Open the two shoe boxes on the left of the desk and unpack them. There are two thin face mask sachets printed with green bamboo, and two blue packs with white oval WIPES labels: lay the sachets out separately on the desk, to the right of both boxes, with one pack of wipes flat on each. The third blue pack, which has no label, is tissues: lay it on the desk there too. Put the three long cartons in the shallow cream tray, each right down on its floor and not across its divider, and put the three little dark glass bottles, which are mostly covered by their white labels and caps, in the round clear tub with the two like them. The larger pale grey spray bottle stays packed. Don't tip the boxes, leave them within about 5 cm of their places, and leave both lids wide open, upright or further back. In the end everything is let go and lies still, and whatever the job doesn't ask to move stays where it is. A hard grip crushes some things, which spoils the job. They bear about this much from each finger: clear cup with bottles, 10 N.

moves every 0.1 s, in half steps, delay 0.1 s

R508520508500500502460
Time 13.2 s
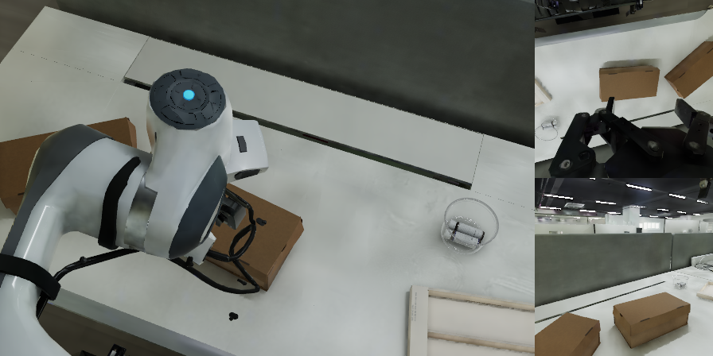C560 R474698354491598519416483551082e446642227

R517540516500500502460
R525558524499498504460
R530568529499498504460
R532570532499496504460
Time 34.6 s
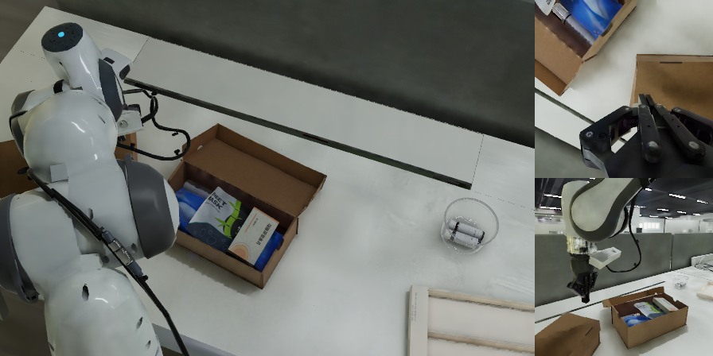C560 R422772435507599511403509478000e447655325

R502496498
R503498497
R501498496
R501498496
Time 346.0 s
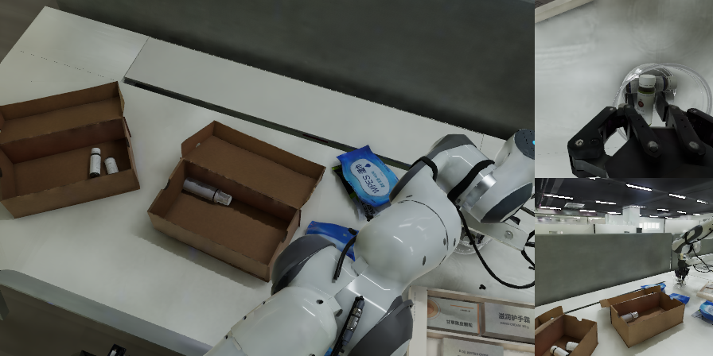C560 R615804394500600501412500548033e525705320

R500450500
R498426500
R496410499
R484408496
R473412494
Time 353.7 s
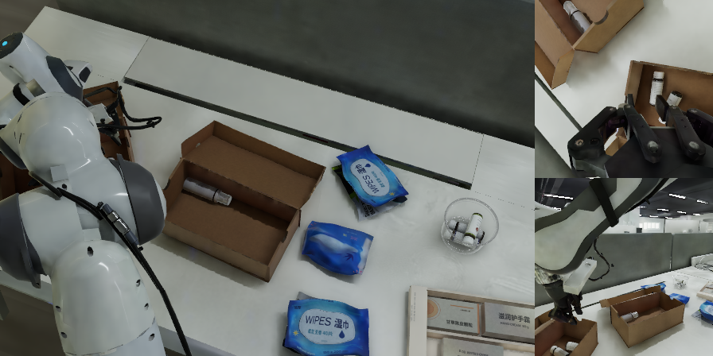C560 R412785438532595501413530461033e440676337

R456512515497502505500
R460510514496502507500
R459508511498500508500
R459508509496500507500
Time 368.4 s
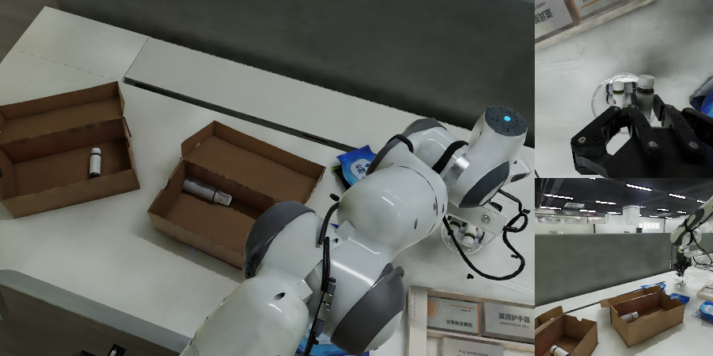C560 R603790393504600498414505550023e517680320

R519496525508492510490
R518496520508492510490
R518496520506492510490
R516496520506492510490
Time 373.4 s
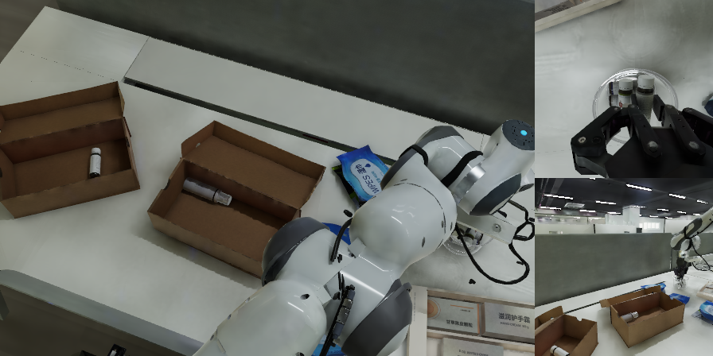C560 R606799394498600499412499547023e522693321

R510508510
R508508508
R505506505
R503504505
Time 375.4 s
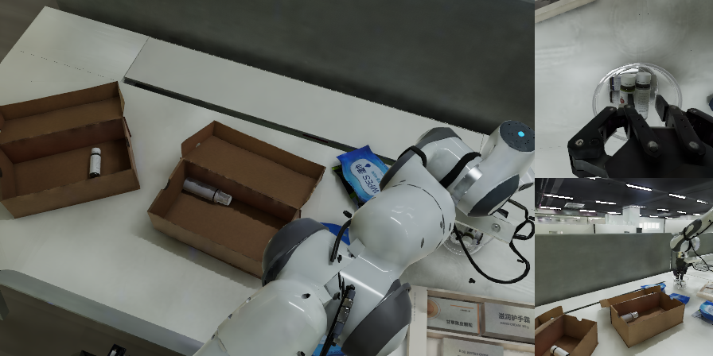C560 R608800396501600501412500547032e522694321

hold
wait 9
R498474500
R498450500
R494428501
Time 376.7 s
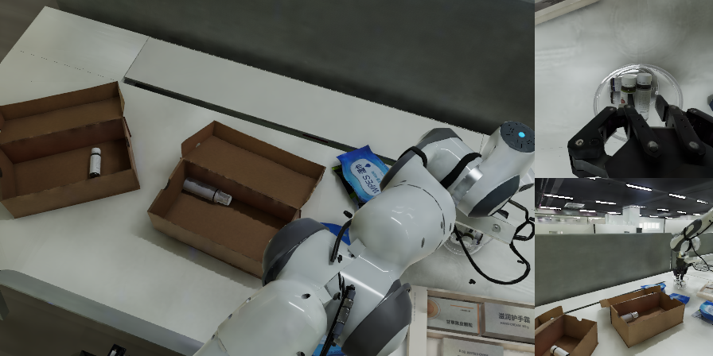C560 R608799396501600501412500547032e522693321

R488416499
R467420499
R449428501497496505500
R425448504495494505500
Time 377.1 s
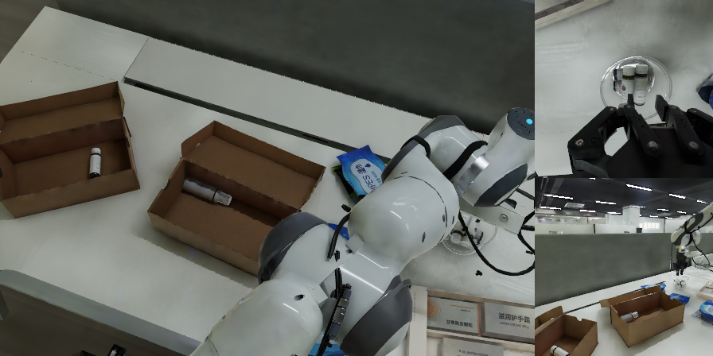C560 R608789397502600503412501547032e521687320

R412466507495492505500
R404480507495490503500
R406488510496490501500
R410490508498490500500
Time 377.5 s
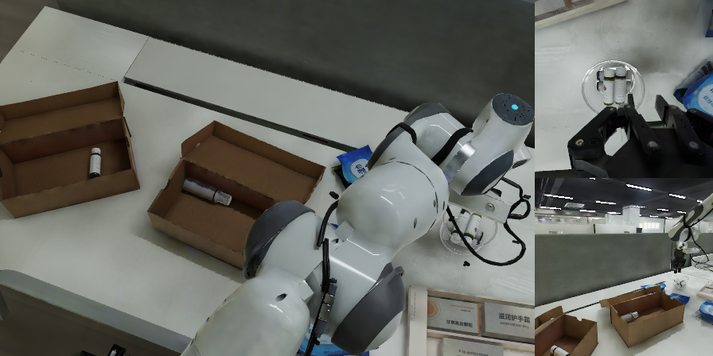C560 R596784399500600502409499542032e515677320

R414490509498492500500
R416488508498492500500
R416488508498494500500
R418488510500494498500
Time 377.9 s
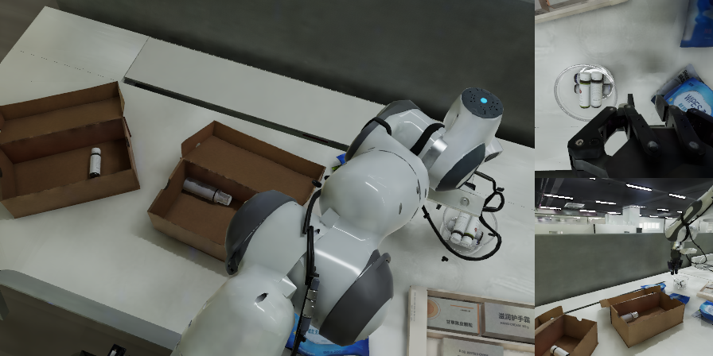C560 R584784401499600501407499538032e510670320

R417488512500492498500
R419488513500492498500
R420486511498492498500
R422486511498494498500
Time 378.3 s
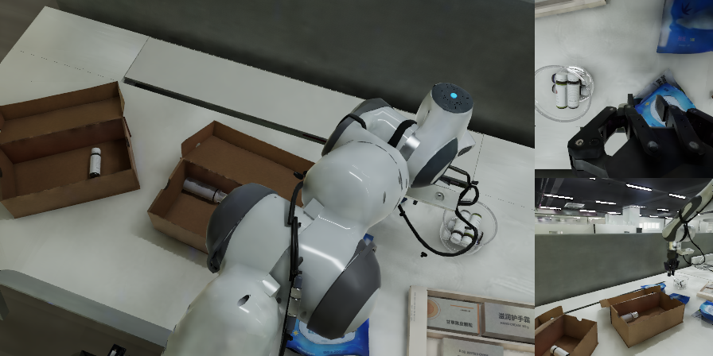C560 R571783404499600501406498533032e506665320

R421486513500494498500
R423488513500494498500
R425488514500494498500
R425488514501492496500
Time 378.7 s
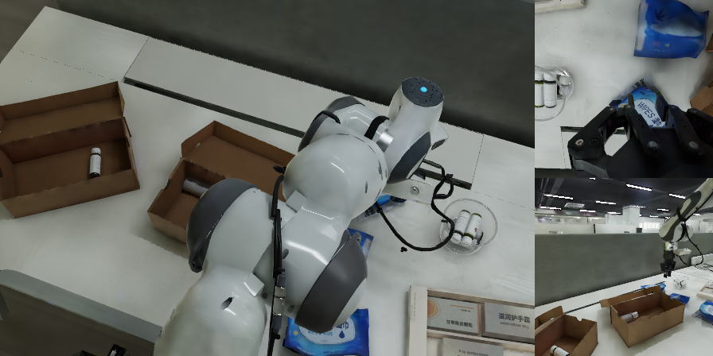C560 R561783406498600501404498529032e501661319

R425488516501492496500
R425486516500494498500
R425486516500494498500
R429486517500494498500
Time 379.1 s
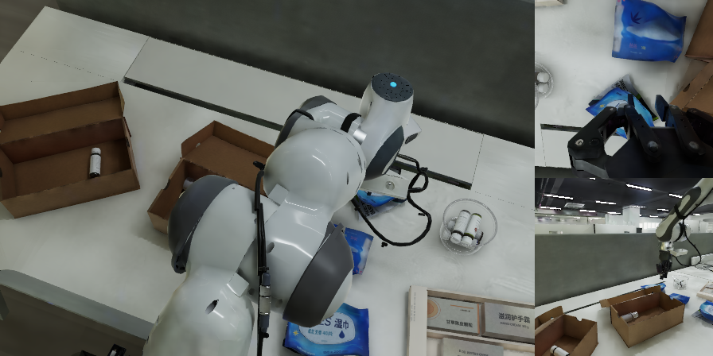C560 R547782409498600501403498524032e496657319

R429486517501494496500
R429488517501494496500
R429488517501494496500
R428488519500494498500
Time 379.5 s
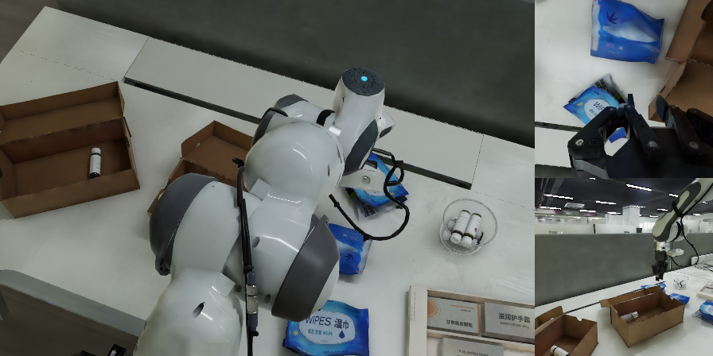C560 R535782411499600501402499520032e492655319

R428488519500494498500
R430486519500492498500
R430488521501492496500
R430488521501494496500
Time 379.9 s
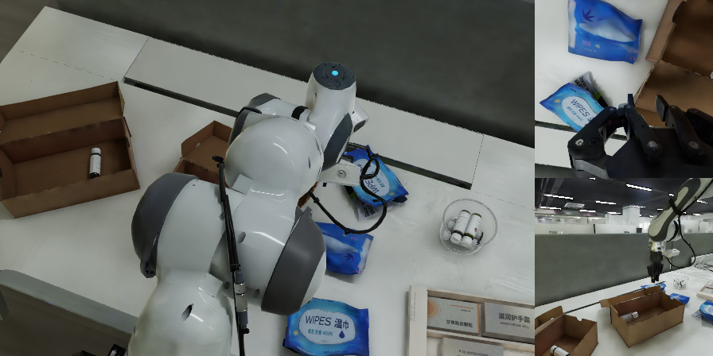C560 R524781413499600500401499515032e488653319

R430488521503494497500
R430488521502494498500
R430486521502494498500
R432486522500494498500
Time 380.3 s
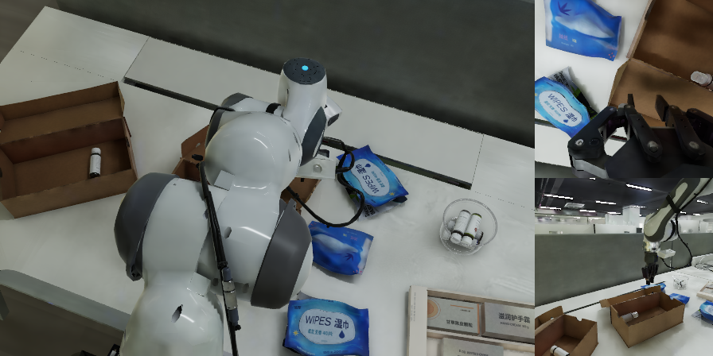C560 R512781416498600500401498510032e484652320

R431486523500494498500
R431488523500494498500
R429488523500494498500
R430488521500494498500
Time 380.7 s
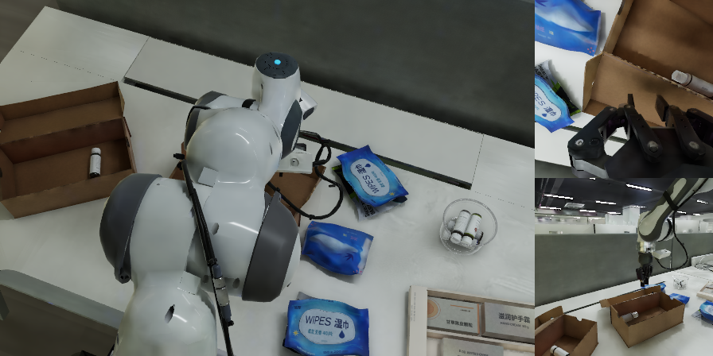C560 R500780418498600500400498505032e481651320

R430488521500494498500
R429488523501494496500
R431488523501494496500
R429488523500494498500
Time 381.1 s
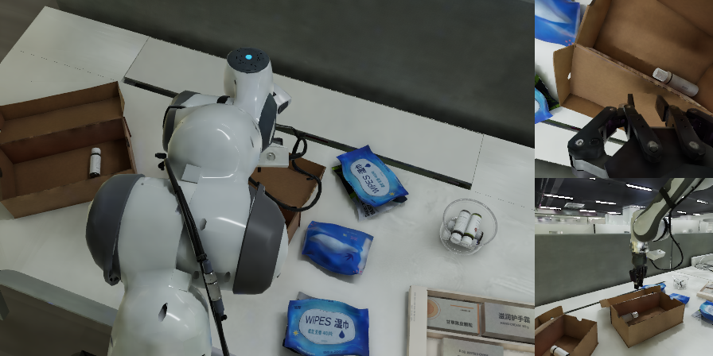C560 R488780421499600500400499500032e477651321

R429488523500494498500
R431488525500494498500
R433488526500494498500
R432488530500494498500
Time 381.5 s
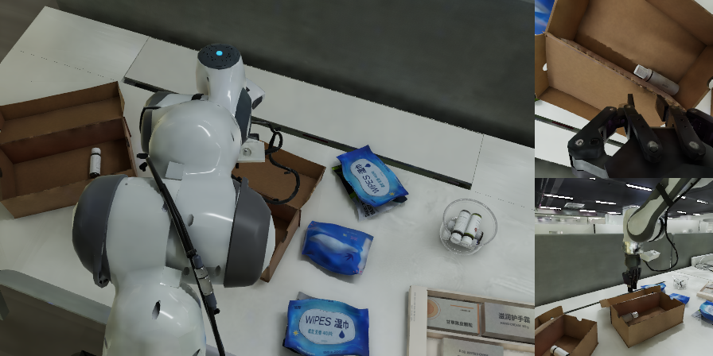C560 R477779422499600500400499496032e474651322

R431488532500494498500
R431490534500494498500
R429492535500494498500
R428496537
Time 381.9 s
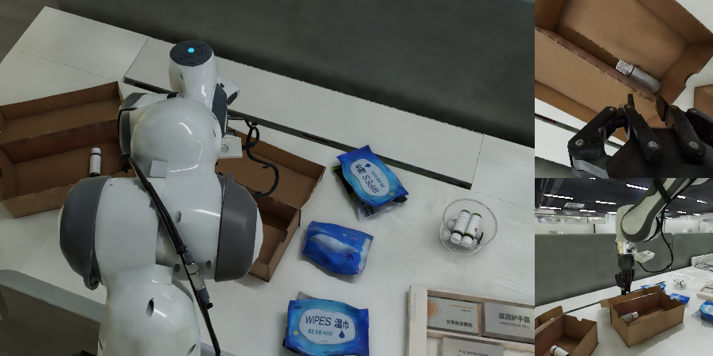C560 R467779424499600501400499491032e470651322

R428500539
R430506540
R429510541
R429514541
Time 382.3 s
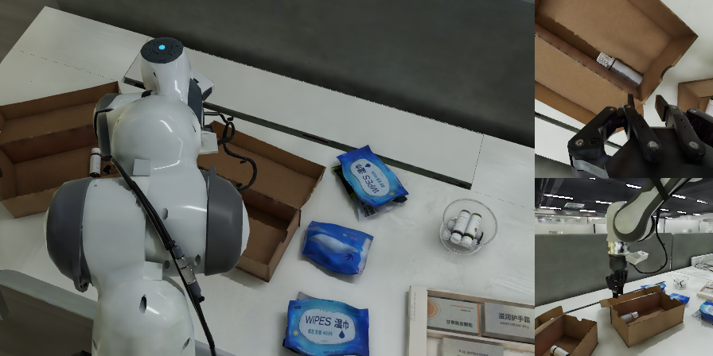C560 R454778426499600502401500489032e466652324

R429514543
R427514543
R427516543
R427516543
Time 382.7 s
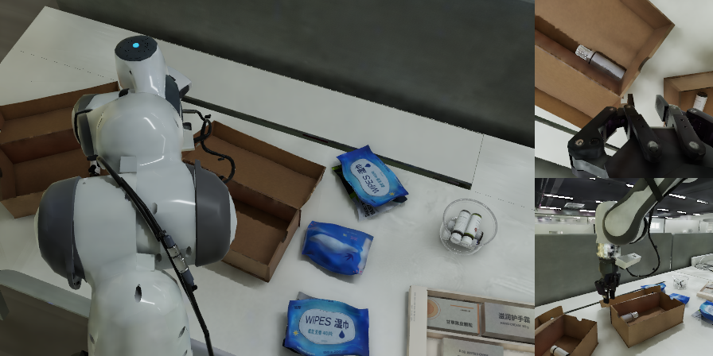C560 R442779429499600502401500489032e463654326

R427516543
R427516543
R425518543
R425518543
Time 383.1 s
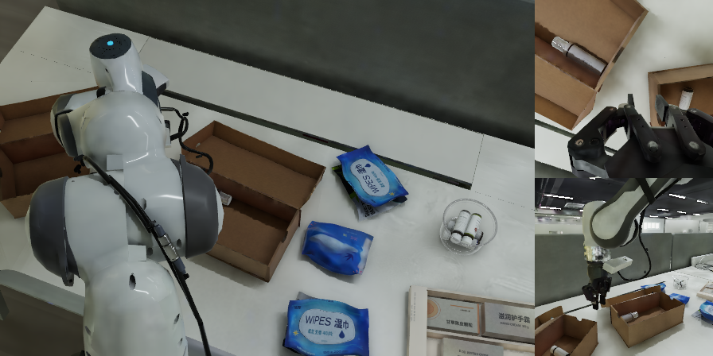C560 R432781431499600502401499489032e459657329

R425518543
R425518543
R425518543
R425518543
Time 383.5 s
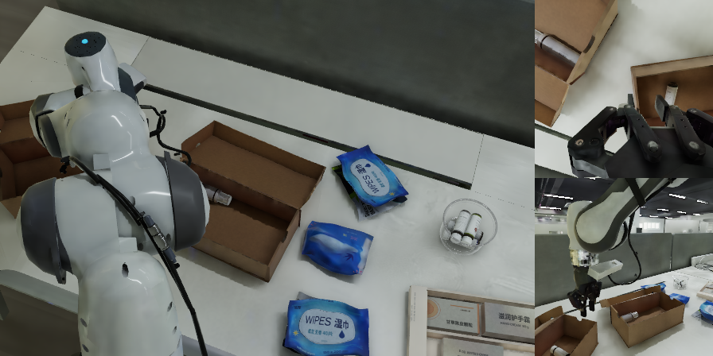C560 R419783434499600502401499489032e454662332

R425518543
R429518541
R436518539
R447518537
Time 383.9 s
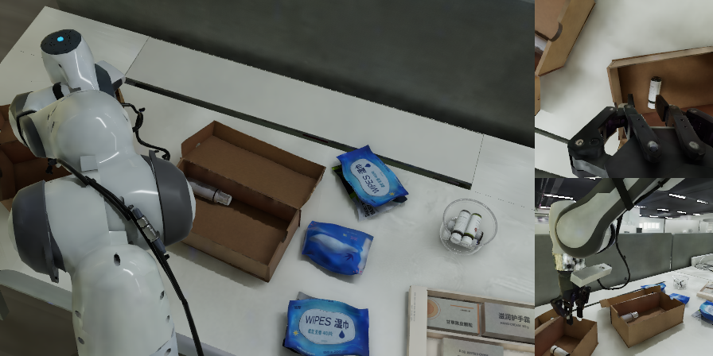C560 R409784436499600502401499489032e450666335

R466514533
R473512531
R477510528
R478510526
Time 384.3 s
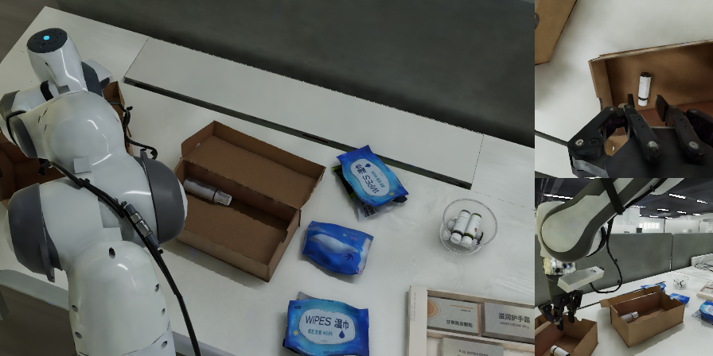C560 R404785438499600502401499489032e447670337

R478510524
R478510524
R479510522
R479510522
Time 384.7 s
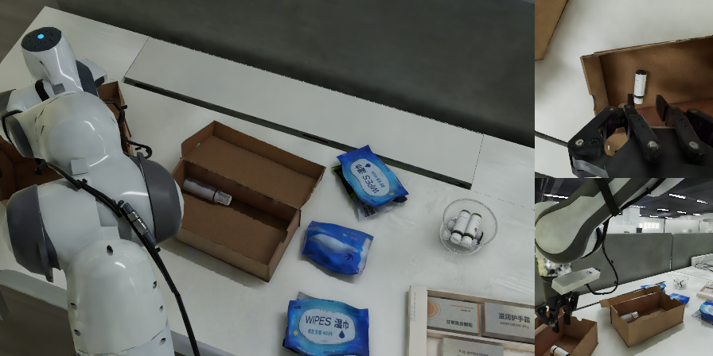C560 R400786439499600502401499489032e446672337

R483510521
R489508520
R494508519
R498506518
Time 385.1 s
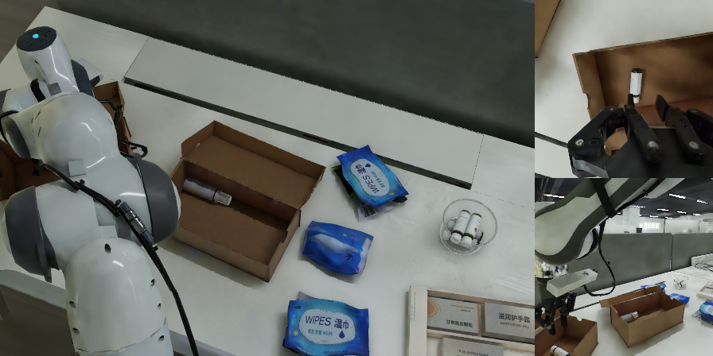C560 R398786440499600502401499489032e445674338

R498506516
R499506514
R496504518
R496498520
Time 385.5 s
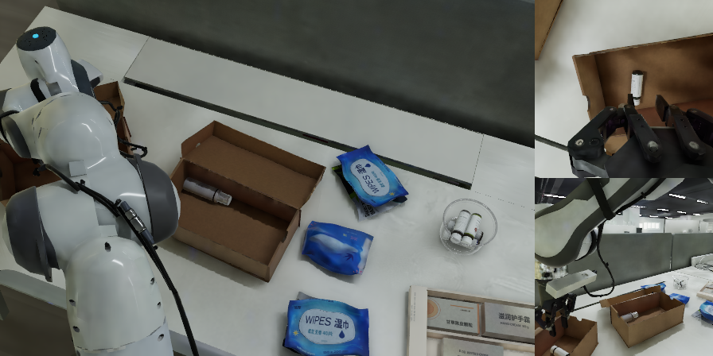C560 R398788439500600500401500490032e444676339

R498492520
R499488514
R500490508
R502494502
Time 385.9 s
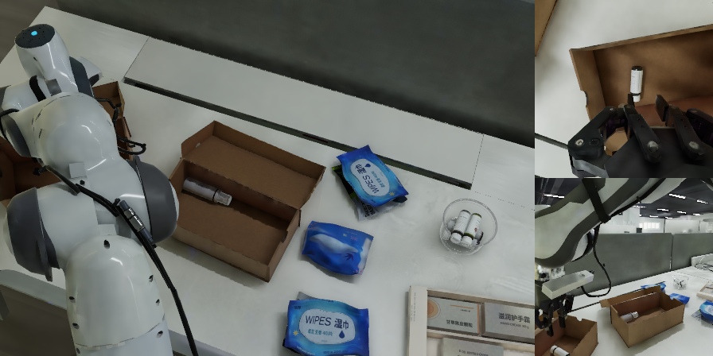C560 R398787442500600501400500491032e444678339

hold
R501500496
R501500494
R501500496
R501500496
R501500496
R501500496
R501500496
R501500496
R501500496
R501500496
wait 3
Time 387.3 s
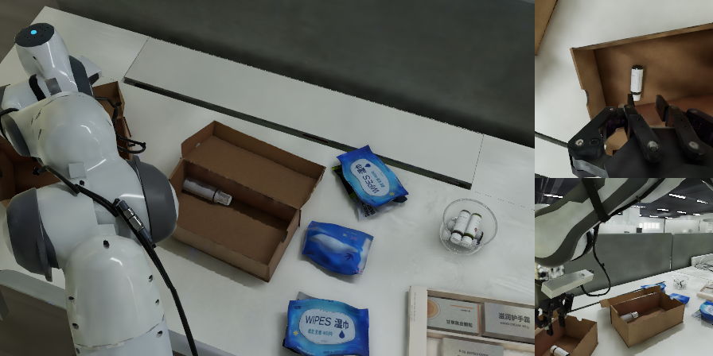C560 R398787441500600500400500491032e443678340

hold
R500522500
R500546500
R500568502
R496584507
R493588511
R493582515
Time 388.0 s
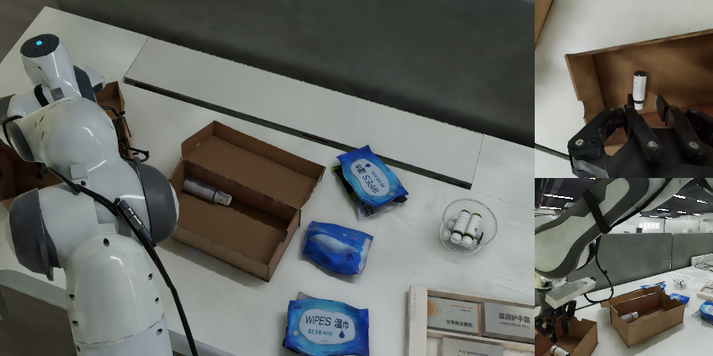C560 R399797440501600499400500491032e443681341

R492564517
R491550521
R490540524
R492534527
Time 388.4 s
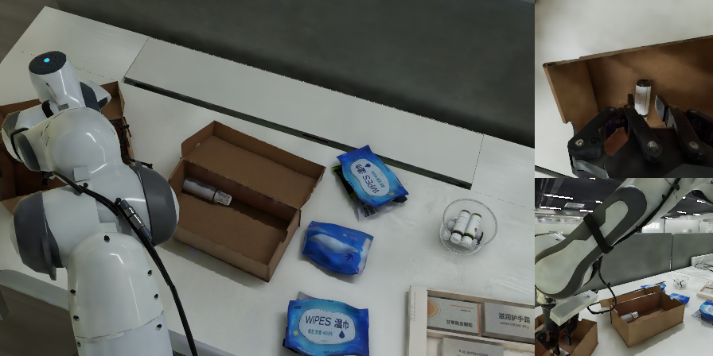C560 R399805438500600498400500490032e443685342

R492526527
R492526527
R492526525
R492528525
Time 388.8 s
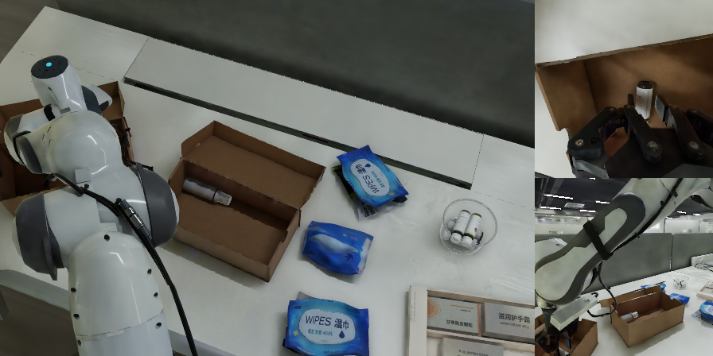C560 R399807439500600498400500491032e442687343

R492530525
R492528525
R492522525
R492518525
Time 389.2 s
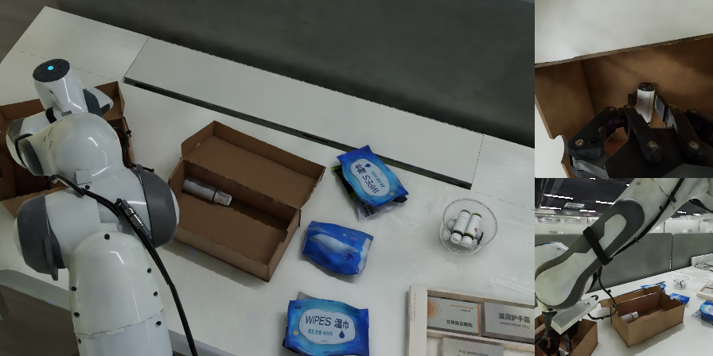C560 R399810439500600498400500491032e442689343

R493512523
R493510523
R493510523
R493510523
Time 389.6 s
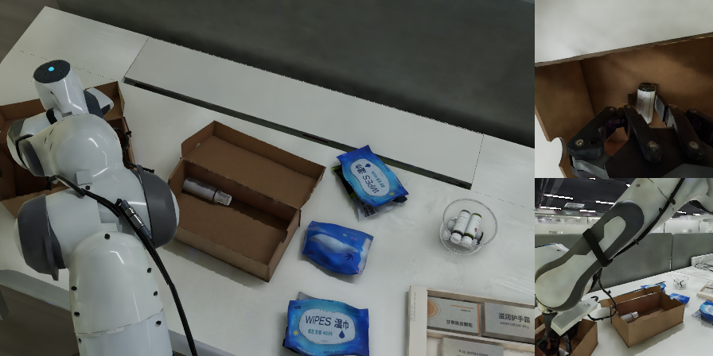C560 R399810439500600499400500490032e442690343

R494510519
R495510513
R496506507
R499502504
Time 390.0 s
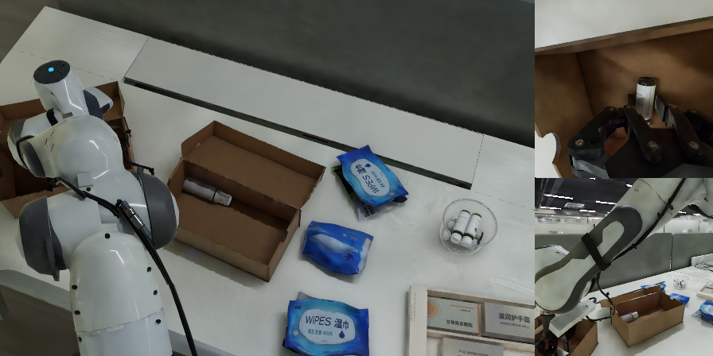C560 R398812442500600501400500490032e442692344

hold
hold
R500496498
R501498496
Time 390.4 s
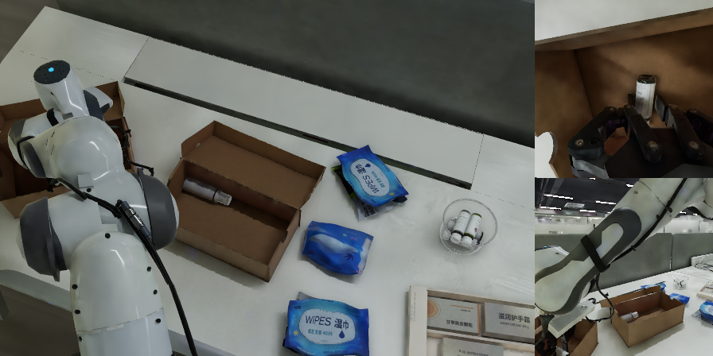C560 R398812442500600501400500490032e441693344

R501498496
R501498496
R501498496
R501498496
R501498496
R501498496
R501498496
R501498496
R501498496
R501498496
R503498497
R503498497498502500467
R503498497498502500467
R503498497498500500471
R503498497498500500476
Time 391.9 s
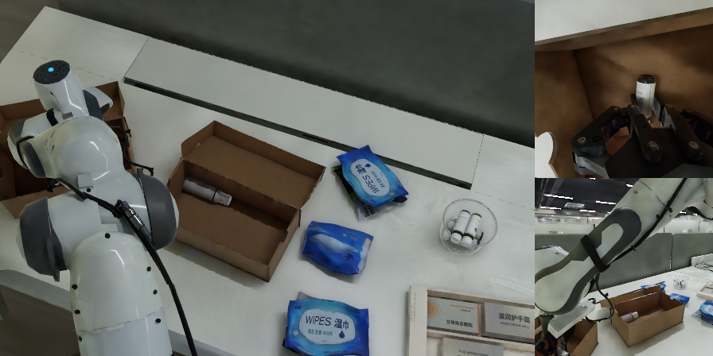C560 R398812442500600501400500491023e441693344

R501498496498500500476
R501498496500500500476
hold
hold
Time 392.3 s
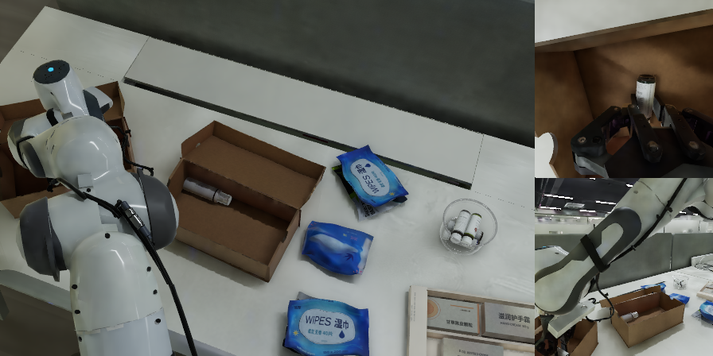C560 R398812442500600501400500491023e441693344

hold
hold
hold
hold
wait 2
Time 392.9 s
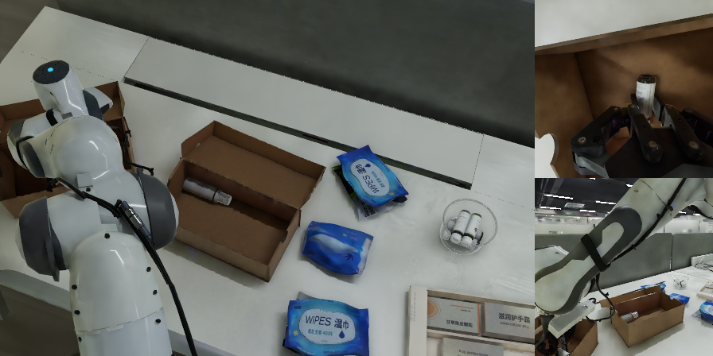C560 R398812441500600500400500491023e441692344

hold
R499502504
R499502504
R499502504
hold
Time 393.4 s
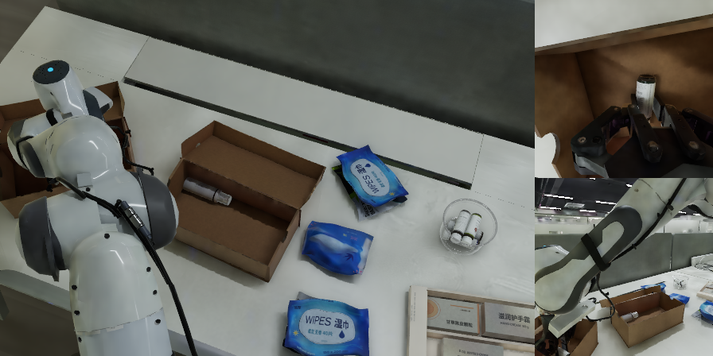C560 R398812441500600501400500491023e441692344

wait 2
R500478500
R500454500
R500430500
R501416496
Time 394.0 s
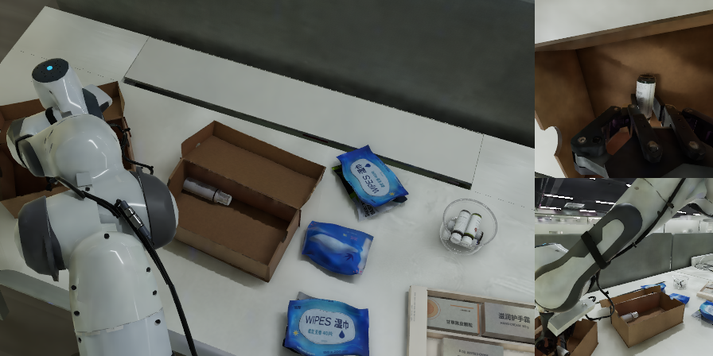C560 R398809443500600502400500491023e442690343

R503410488
R504412482494500501490
R509414479492500500490
R514418476491502502490
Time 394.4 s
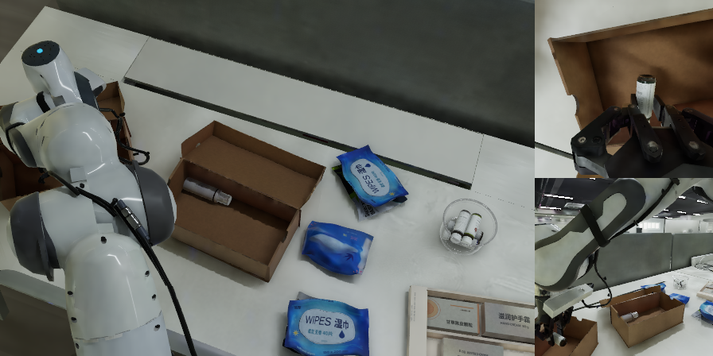C560 R398795444501600504400501491023e442682341

R529430470491502502490
R543442465491500504490
R559460458491500504490
R567474456491498504490
